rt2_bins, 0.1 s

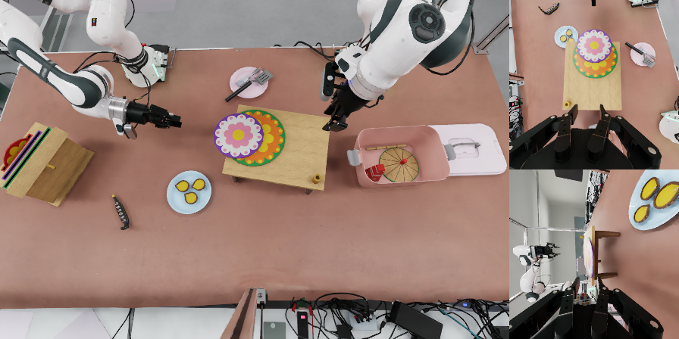R 374 -271 214, 14 97 -21, -3 -21 -98, 41. L 475 236 382, -5 -24 -97, -98 18 0, 51. Camera 869 35 1046, -34 -2 -94, 0 100 -2

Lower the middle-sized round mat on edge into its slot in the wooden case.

0 127 133 123 131 127 129 139 128 128 128 128 128 128 112
